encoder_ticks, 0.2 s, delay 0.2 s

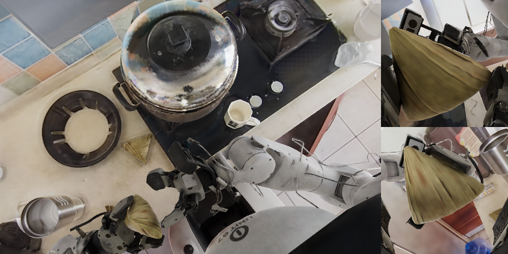R joints -86 -70 55 -129 -21 -10 39, 250 116 288, 18 98 11, 75 -6 -66, 120. L joints 75 -20 -44 -109 82 -25 78, 224 145 291, -10 -90 42, -93 -7 -37, 97. Camera 248 16 870, 16 -11 -98, -56 -83 0
1067,1246,2672,576,1807,1931,2493,120,2907,1823,1549,812,2980,1761,2936,97

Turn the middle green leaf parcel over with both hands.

1090,1198,2628,614,1768,1944,2491,120,2907,1823,1549,812,2980,1761,2936,90
